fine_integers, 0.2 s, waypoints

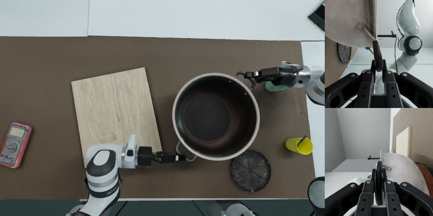R 674 -349 203, 2 100 1, -2 1 -100, 14. L 353 -77 203, -3 -100 1, 0 1 100, 14. Camera 458 10 879, 12 -2 -99, 0 -100 2
67408,-34887,20277,-15565,322,-49,1376,35319,-7735,20280,15575,-218,-248,1381

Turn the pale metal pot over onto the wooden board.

66939,-34853,20130,-15637,215,-184,38,35407,-7835,20291,15701,-158,-147,1
